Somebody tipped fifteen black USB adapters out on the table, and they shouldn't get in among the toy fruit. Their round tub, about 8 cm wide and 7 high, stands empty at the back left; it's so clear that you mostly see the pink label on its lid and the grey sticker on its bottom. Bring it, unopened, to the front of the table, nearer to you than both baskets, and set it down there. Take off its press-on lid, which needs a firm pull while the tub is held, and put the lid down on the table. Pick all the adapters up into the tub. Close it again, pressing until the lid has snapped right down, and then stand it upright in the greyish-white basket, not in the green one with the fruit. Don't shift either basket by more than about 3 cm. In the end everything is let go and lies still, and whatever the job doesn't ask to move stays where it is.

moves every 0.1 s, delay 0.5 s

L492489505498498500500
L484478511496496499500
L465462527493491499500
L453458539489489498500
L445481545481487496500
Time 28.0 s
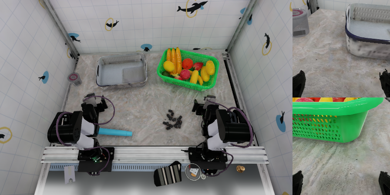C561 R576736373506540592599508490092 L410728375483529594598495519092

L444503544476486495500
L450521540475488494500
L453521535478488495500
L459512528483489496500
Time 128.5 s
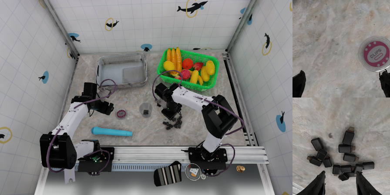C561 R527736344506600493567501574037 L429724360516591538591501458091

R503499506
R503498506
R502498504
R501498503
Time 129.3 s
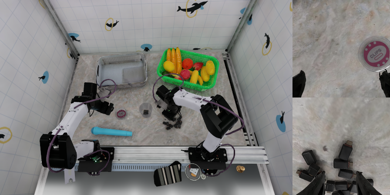C561 R525741347501600499564501577037 L429724360516591538591501458091

R500498501
R500498500
R500498500
R500498500
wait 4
R502508500
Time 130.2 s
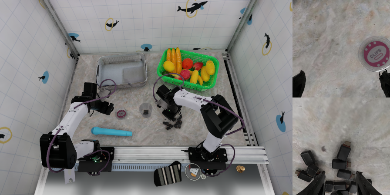C561 R525740348500600499564500577037 L429724360516591538591501458091

R503515499500501500500
R502516500
R500513502
R498510504
R498511503
R500513501
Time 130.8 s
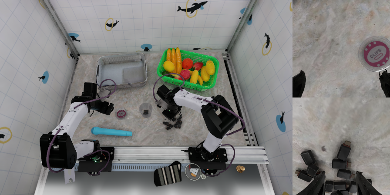C561 R526741347500600499564500577037 L429724360516591538591501458091

R500514501
R500512500
R500511500498501498500
R501510500497501498500
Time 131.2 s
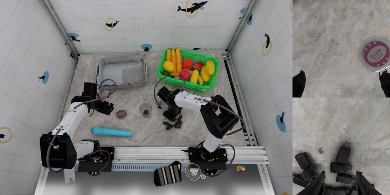C561 R526744347499600501564500577037 L429724360516591538591501458091

R501510499497501498500
R501509499497501498500
R500509500498501498500
R500507500
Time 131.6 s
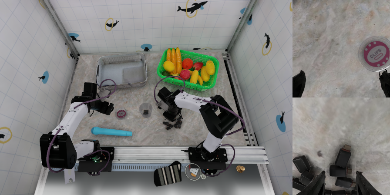C561 R526745348498600502564500577037 L429724360516591538591501458091

R499503501
hold
hold
hold
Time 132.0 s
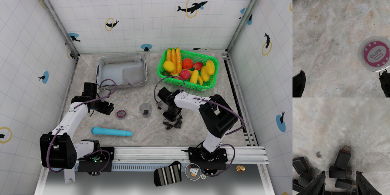C561 R526746347499600500564500576037 L429724360516591538591501458091

R499499501500501500469
R499499501500500500469
R499499501500500500479
R499499501500500500479
R499499501500500500479
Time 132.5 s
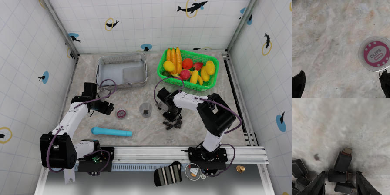C561 R526747347500600499565500576037 L429724360516591538591501458091

R499479501
R499459501
R495437500500502500490
R494422496499504499490
R475434496498505498490
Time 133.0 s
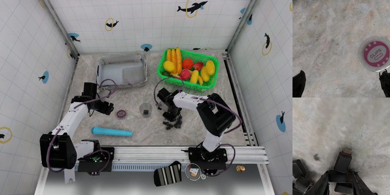C561 R526747347500600499565500576028 L429724360516591538591501458091

R457454495496505497490
R442483494493505495490
R438503496491507493490
R445515498492509493490
